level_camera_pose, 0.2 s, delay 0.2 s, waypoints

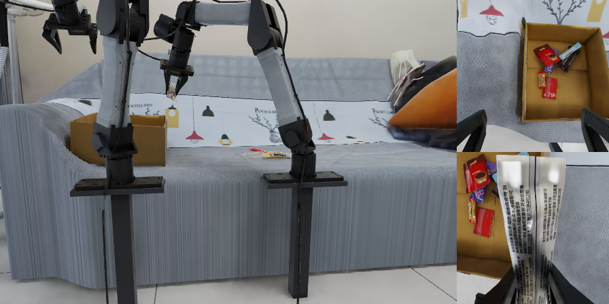R -184 -4 1067, -29 91 29, 94 21 28, 27. L -434 -122 969, -11 77 63, 98 -2 19, 90. Camera 226, 0 18 98, 100 0 0
R454499517471591529594521528027 L391469492489577563598498519090

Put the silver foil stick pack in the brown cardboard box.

R440506518476592530596517524022 L391470492489577563598499519090
